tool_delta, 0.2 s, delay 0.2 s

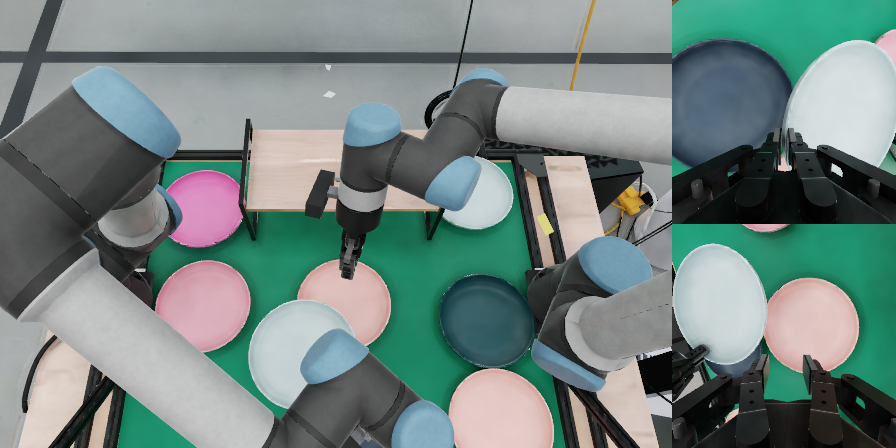R 31 810 310, -8 93 -36, 23 36 90, 34. L 20 881 101, -31 91 28, -66 -42 62, 6. Camera 1018, 1 90 43, 100 -1 0

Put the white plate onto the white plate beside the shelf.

R508503529503499496501 L461483491499494513494
